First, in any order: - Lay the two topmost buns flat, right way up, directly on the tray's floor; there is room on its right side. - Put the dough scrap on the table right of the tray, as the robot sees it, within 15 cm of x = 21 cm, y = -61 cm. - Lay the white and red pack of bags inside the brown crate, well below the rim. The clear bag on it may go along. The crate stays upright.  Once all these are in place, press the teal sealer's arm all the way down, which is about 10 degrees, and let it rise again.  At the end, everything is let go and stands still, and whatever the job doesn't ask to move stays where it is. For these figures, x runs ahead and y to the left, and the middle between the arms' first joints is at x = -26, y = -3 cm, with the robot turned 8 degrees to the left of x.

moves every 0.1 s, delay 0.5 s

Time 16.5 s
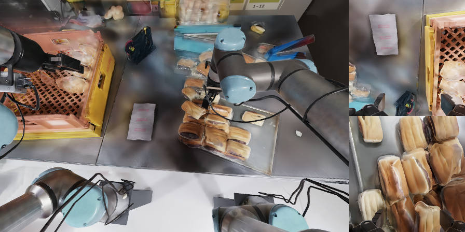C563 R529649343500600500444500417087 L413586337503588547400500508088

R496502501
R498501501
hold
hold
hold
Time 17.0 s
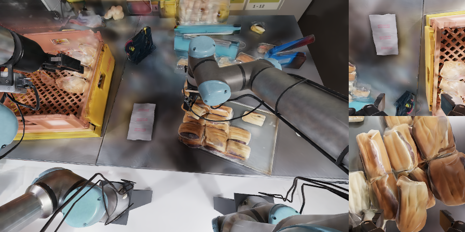C563 R514654343500600500442500419087 L413586337503588547400500508088

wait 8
R500509499500503500500
R500519497500505500500
R500528497500505500500
R500535497500504500500
R500537498
R500537499
R500529499
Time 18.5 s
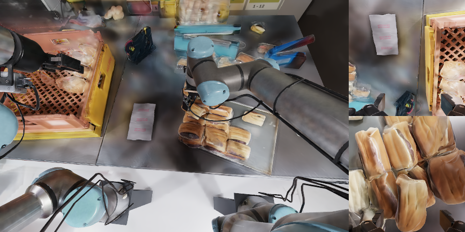C563 R513655344500600500441500419087 L413586337503588547400500508088

R500521499
R500512499500501500460
R500507499500501500460
R500504499500501500460
R500503499
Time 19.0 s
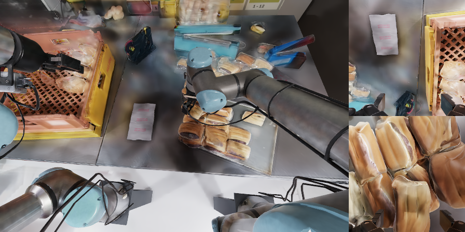C563 R513664343500600500438500421087 L413586337503588547400500508088

R500502499499500500460
R500501499499500500460
R500501499499500500460
R500501499499500500460
R500501499499500500460
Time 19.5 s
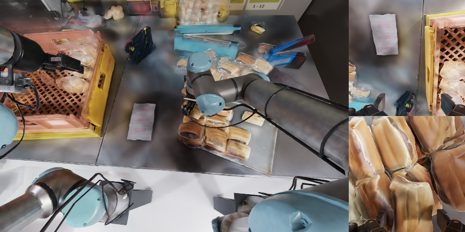C563 R513667343500600501438500422080 L413586337503588547400500508088

R500487499
R500473499
R517460491500490499490
R533448485501481500490
R557458473501466500490
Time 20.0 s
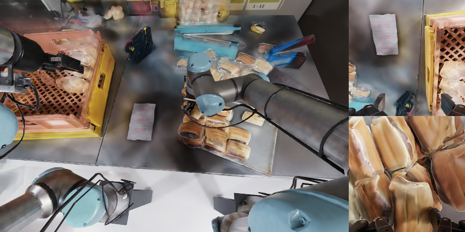C563 R513668343500600501437500422061 L413586337503588547400500508088

R576470463501454500490
R589484455500443500490
R597492451500437500490
R600497449500432500490
R602499447500429500490
